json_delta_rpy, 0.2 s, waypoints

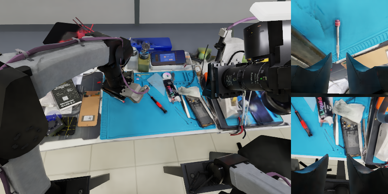R 245 -252 193, 55 4 -84, 7 -100 -1, 34. L 343 78 53, -10 -9 -99, -83 56 3, 27. Camera 56 4 543, 46 -11 -88, -11 -99 6

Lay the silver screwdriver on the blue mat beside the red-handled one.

{"right": {"position": {"x": 0.0, "y": 0.2, "z": 0.0}, "rotation": {"roll": -0.1, "pitch": 0.1, "yaw": -0.1}}, "left": {"position": {"x": -1.0, "y": -4.1, "z": -17.3}, "rotation": {"roll": -0.5, "pitch": -0.1, "yaw": -0.4}, "grip": 0.30}}
